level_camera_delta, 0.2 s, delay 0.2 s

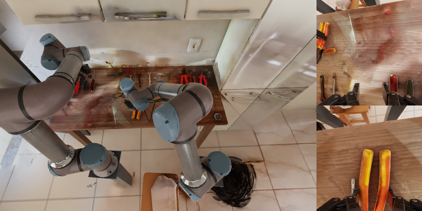R -146 1020 593, 8 99 11, -99 8 8, 56. L -470 846 724, 31 95 1, -95 31 -3, 45. Camera 1047, 0 86 51, 100 0 0

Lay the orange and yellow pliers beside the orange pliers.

R500474499500500500459 L500498500500500500499
